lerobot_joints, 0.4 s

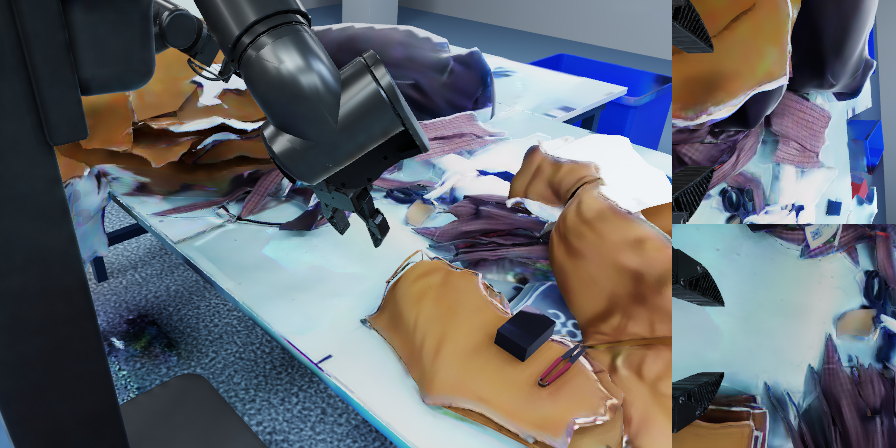R joints 0 -52 40 -120 -77 38 -49, 310 -187 96, 43 8 -90, 20 -98 1, 67. L joints 10 9 0 -125 4 55 -7, 479 223 214, 80 -13 -59, -16 -99 -1, 105. Camera -326 -849 657, 57 65 -51, 75 -66 0
{"right_j1.pos": -0.4, "right_j2.pos": -51.5, "right_j3.pos": 40.3, "right_j4.pos": -119.7, "right_j5.pos": -77.1, "right_j6.pos": 38.3, "right_j7.pos": -49.0, "right_grip.pos": 64, "left_j1.pos": 10.1, "left_j2.pos": 8.8, "left_j3.pos": 0.1, "left_j4.pos": -125.4, "left_j5.pos": 4.2, "left_j6.pos": 55.4, "left_j7.pos": -6.8, "left_grip.pos": 100}

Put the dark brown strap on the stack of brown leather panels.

{"right_j1.pos": -5.3, "right_j2.pos": -40.7, "right_j3.pos": 44.9, "right_j4.pos": -115.7, "right_j5.pos": -74.8, "right_j6.pos": 42.6, "right_j7.pos": -54.3, "right_grip.pos": 65, "left_j1.pos": 10.1, "left_j2.pos": 8.8, "left_j3.pos": 0.1, "left_j4.pos": -125.4, "left_j5.pos": 4.2, "left_j6.pos": 55.4, "left_j7.pos": -6.8, "left_grip.pos": 100}
